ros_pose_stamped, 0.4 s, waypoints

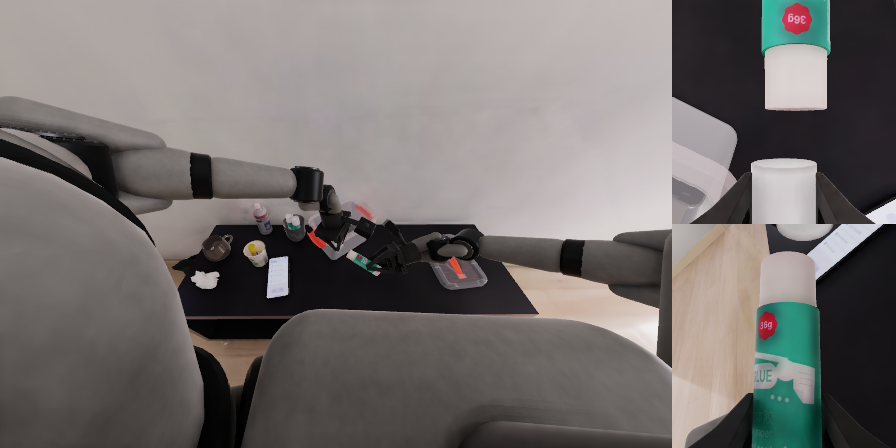R 361 -30 148, -16 93 -33, 79 -8 -61, 29. L 402 65 185, -6 -16 -98, -93 37 0, 26. Base. Camera 61 60 623, 70 2 -72, 4 -100 0
right_pose: {position: {x: 0.3611, y: -0.0299, z: 0.1479}, orientation: {x: -0.709, y: -0.406, z: -0.197, w: 0.542}}
right_gripper: {position: 0.0286}
left_pose: {position: {x: 0.4021, y: 0.0649, z: 0.1848}, orientation: {x: 0.557, y: -0.826, z: 0.050, w: 0.072}}
left_gripper: {position: 0.0263}
base: {forward: 0.0000, left: 0.0000, turn_left: 0.000}

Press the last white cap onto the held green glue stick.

right_pose: {position: {x: 0.3630, y: -0.0277, z: 0.1483}, orientation: {x: -0.710, y: -0.405, z: -0.199, w: 0.541}}
right_gripper: {position: 0.0001}
left_pose: {position: {x: 0.4022, y: 0.0646, z: 0.1848}, orientation: {x: 0.557, y: -0.826, z: 0.050, w: 0.072}}
left_gripper: {position: 0.0000}
